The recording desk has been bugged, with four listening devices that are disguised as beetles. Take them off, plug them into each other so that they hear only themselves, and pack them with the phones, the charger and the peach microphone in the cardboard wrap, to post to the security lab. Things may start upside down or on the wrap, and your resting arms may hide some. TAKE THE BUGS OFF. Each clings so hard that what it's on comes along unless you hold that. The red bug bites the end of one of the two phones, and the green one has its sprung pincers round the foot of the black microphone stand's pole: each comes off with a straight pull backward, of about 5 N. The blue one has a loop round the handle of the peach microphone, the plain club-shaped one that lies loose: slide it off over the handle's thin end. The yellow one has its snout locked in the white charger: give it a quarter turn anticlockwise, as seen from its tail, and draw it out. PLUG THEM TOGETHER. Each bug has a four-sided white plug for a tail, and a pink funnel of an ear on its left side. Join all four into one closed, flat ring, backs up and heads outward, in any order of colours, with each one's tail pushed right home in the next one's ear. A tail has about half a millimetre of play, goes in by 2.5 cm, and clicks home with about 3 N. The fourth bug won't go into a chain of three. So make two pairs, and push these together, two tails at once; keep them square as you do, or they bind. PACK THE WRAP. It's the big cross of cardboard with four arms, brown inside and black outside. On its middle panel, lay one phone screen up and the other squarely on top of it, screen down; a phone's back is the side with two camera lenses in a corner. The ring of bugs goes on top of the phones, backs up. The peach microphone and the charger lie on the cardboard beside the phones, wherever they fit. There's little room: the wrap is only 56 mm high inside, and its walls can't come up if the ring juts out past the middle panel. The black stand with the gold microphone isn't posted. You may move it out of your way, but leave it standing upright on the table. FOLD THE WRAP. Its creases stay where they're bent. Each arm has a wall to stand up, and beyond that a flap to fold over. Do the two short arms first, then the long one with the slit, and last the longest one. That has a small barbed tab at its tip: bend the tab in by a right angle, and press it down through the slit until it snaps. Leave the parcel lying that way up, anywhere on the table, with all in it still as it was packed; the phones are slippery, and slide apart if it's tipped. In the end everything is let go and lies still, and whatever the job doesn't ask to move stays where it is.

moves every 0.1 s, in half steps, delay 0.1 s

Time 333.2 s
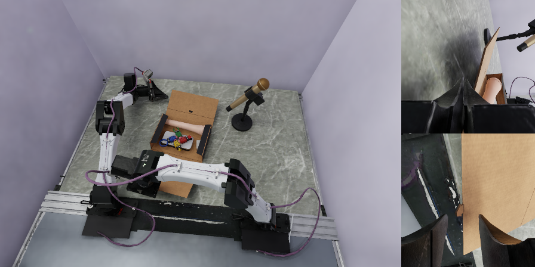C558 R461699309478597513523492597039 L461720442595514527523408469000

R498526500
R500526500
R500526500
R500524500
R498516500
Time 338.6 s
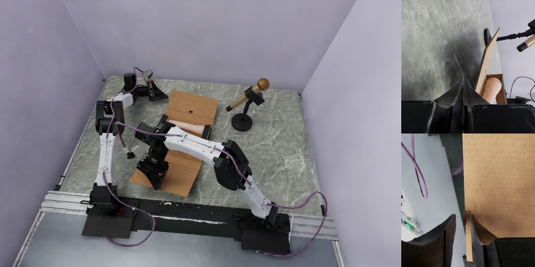C558 R462701311463577448520561576019 L461720442595514527523408469000

R519456530
R517452531
R516464521
R513476511
R510490503
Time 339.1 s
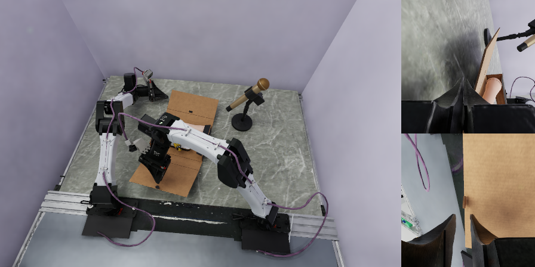C558 R464695315462577449519561577019 L461720442595514527523408469000

R506490501
R502490504
R502490504
R500492504
R500500504
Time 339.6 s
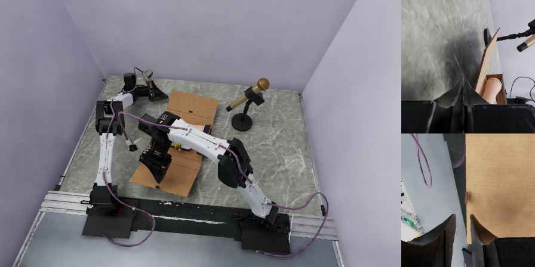C558 R465694315462577449519561577019 L461720442595514527523408469000

R502504504
R500506504
R500506504
R500506504
R498504502
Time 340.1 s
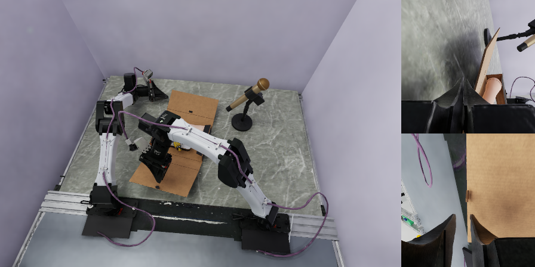C558 R465694315463577449520561577019 L461720442595514527523408469000

hold
hold
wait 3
R510486477504506500500 L512502503
R522472452508510501500 L525504506
R531458429512514503500 L535506511
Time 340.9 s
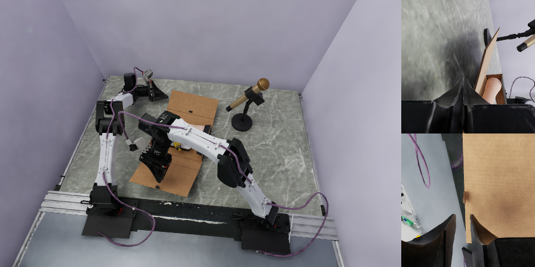C558 R466695315464578449522560577019 L461719442595515527523407470000

R520444440515512509500 L533506511
R510430435520514516500 L534508515
R510440437519518514500 L532508519
R523456428519524508500 L532508523506498501500
R517464444515522507500 L526508522506498501500
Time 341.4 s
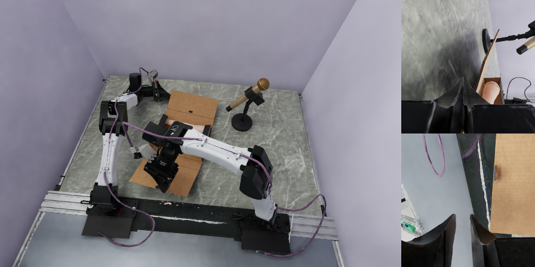C558 R472688303460582458526554580019 L467720442596515525522407471000

R513458441519524510500 L515494515502498502500
R511458441521528512500 L507484507494500501500
R520462432525532510500 L500474504488500499500
R521456424529538511500 L497452494480500498500
R519452424536544515500 L497432484476502498500
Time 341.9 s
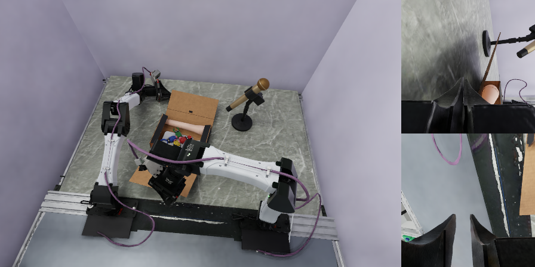C558 R478681290455585473534544583019 L470720443596517524523406475000

R510468455527538514500 L497434484480502498500
R503480472527544514500 L494410476488504497500
R500492482531548513500 L491392469494506499500
R499500484537554513500 L488382457498510500500
R498496476540552516500 L485380449502514502500
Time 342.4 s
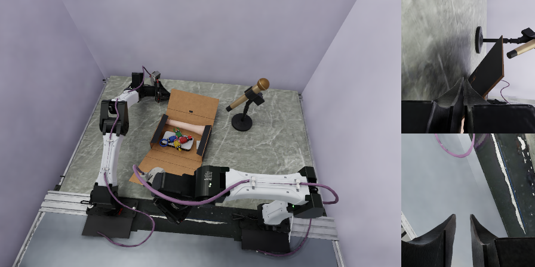C558 R481676278449586497546530583019 L470716439595521522523403491000

R493496495540556520500 L482390439504516504500
R493500511542560522500 L481402429505518506500
R492506521544562520500 L481412421503520508500
R492516525546562518500 L482418415503520510500
R489528531546560516500 L482422411503520514500
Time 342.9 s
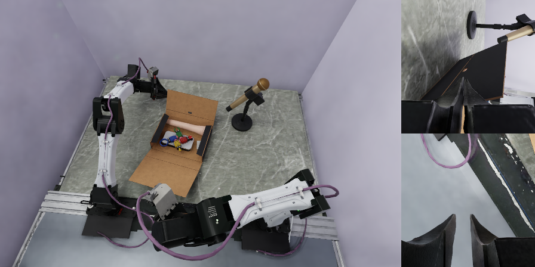C558 R481676272446579528563516576019 L467705430595528515529405491000

R483524538548558518500 L481424407505518516500
R477520550546556522500 L479430408506518518500
R471518557548554524500 L479438408506516518500
R468524567547550526482 L479456410503514514500
R465530574546546524482 L479474410501510510500
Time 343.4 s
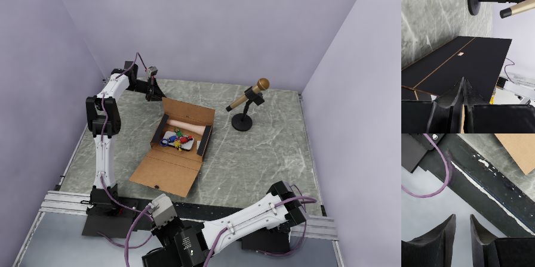C558 R477686276458567561582500557015 L465697417592538507538409487000

R470520565540536522489 L483482427501508506500
R468520569536532521500 L484488439500506504500
R465520578534530521500 L485490451
R460524586534530521500 L485496449
R464514568530522519500 L486494461
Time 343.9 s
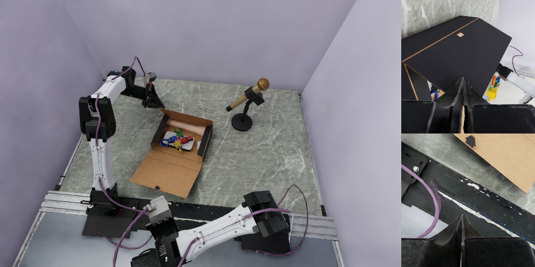C558 R472696286469553579592494540000 L463697404591542503542410487000

R462518564528518519500 L483498465506500499500
R460516562528516519500 L481504470508500499500
R458516564528516519500 L481508466508500499500
R460524568528518517500 L481516468508500499500
R460522566526516518500 L481522468508500499500
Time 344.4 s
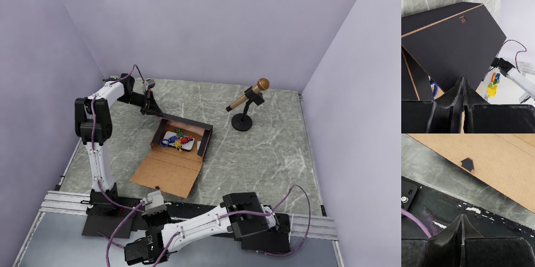C558 R466705297477544587596493529000 L461700397591542502542410488000

R465506552522512518500 L481530468508500499500
R470494541520508518500 L483536471508500499500
R478482526517504514500 L486524483508500499500
R483476516517502512500 L487522491508500499500
R489476513515502509500 L488518497510500499500
